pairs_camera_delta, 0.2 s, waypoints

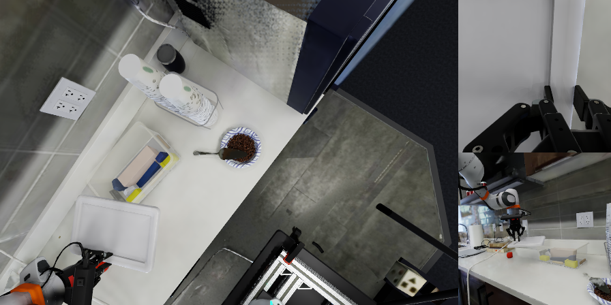R -403 356 659, 22 7 97, -11 99 -4, 29. Camera 758, -19 -6 -98

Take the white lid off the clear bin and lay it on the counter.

position x=-7 y=+42 z=-2 rotation rx=+2.7 ry=-0.7 rz=+8.7 grip=-28
